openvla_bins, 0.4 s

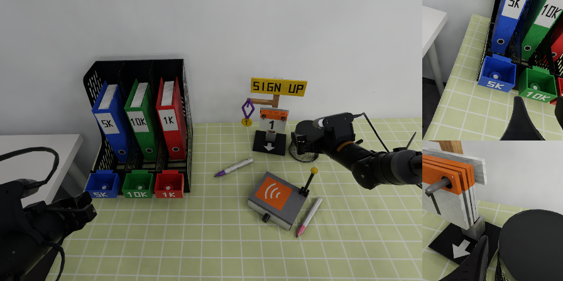R 285 -23 674, -19 -37 91, 97 -21 12, 99. L -248 112 435, 2 -24 97, 96 -28 -9, 32. Camera 591, -5 -67 -74

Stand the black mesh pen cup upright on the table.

128 128 129 128 128 128 254 128 128 128 128 128 128 80
